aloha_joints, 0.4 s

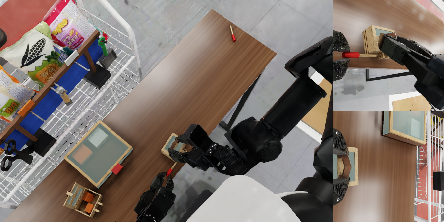R joints 127 -112 -66 -134 -76 -13 -63, 330 -187 68, 70 7 -71, 10 -99 0, 37. L joints -56 42 -104 -120 39 26 12, 284 -92 51, 25 -73 -64, -96 -10 -26, 11. Camera 169 43 1054, 24 -29 -93, -76 -65 0
[-0.983, 0.731, -1.813, -2.098, 0.672, 0.454, 0.205, 0.11, 2.208, -1.954, -1.144, -2.333, -1.324, -0.219, -1.099, 0.37]

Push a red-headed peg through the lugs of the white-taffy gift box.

[-0.971, 0.710, -1.803, -2.093, 0.687, 0.472, 0.233, 0.00, 2.208, -1.954, -1.144, -2.333, -1.324, -0.219, -1.099, 0.00]
